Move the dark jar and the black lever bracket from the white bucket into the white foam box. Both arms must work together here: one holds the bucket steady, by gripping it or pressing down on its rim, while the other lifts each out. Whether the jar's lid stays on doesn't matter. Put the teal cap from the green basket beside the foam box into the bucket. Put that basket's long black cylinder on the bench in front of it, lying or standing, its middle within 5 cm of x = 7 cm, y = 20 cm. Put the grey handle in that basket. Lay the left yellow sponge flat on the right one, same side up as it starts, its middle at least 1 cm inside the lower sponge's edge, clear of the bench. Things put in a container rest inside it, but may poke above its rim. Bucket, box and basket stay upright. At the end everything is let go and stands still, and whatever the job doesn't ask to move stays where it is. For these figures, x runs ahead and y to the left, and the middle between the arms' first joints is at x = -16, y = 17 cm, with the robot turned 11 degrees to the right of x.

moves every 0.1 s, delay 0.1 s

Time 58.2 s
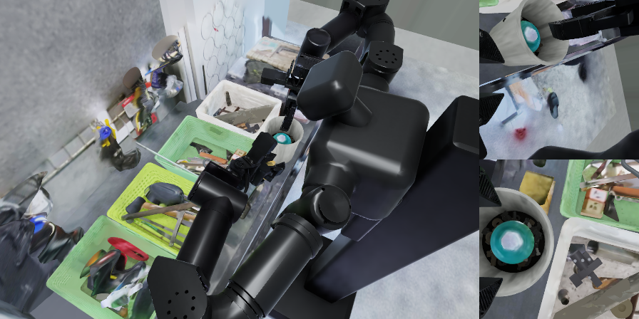C557 R542705427487599503525500597075e610637483 L532697381557559557566509425033e481636262

done
